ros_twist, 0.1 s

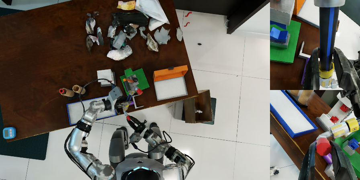R 226 35 73, 70 71 -3, 60 -57 56, 19. L 319 34 137, 18 -87 -45, -84 -37 39, 18. Camera 261 5 1189, 10 -1 -99, -5 -100 0

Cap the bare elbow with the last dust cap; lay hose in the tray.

right_twist: {linear: {x: 0.011, y: 0.006, z: -0.004}, angular: {x: 0.00, y: 0.00, z: 0.00}}
right_gripper: {position: 0.000}
left_twist: {linear: {x: 0.000, y: 0.000, z: 0.000}, angular: {x: 0.00, y: 0.00, z: 0.00}}
left_gripper: {position: 0.000}
